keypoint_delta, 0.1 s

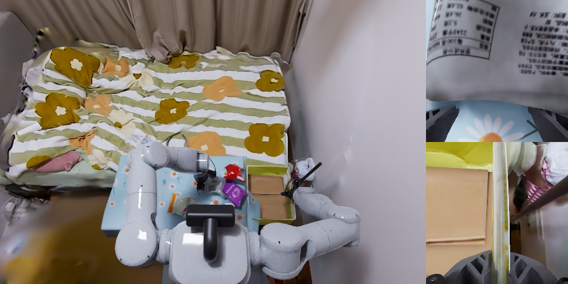R 434 1370 465, 2 90 43, 100 0 -4, 8. L -59 1291 499, 5 100 -1, -5 0 -100, 61. Camera 1311, 0 86 50, 100 0 0

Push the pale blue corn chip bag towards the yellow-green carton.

R500500500508500499492500500 L505500501500500496500500505
